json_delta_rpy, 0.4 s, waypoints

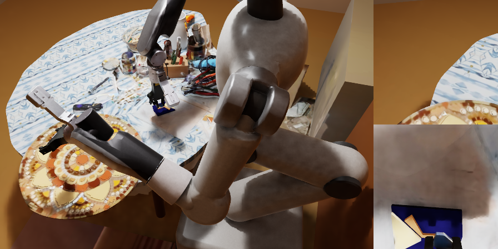R 335 -123 53, 0 -1 -100, 73 68 -1, 18. L 563 227 184, 79 -11 -60, -14 -99 -1, 69. Camera 15 655 924, 17 -62 -77, -97 -26 0

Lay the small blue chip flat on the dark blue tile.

{"right": {"position": {"x": 17.3, "y": -30.8, "z": -2.1}, "rotation": {"roll": 0.5, "pitch": 0.3, "yaw": 1.5}, "grip": 0.07}}
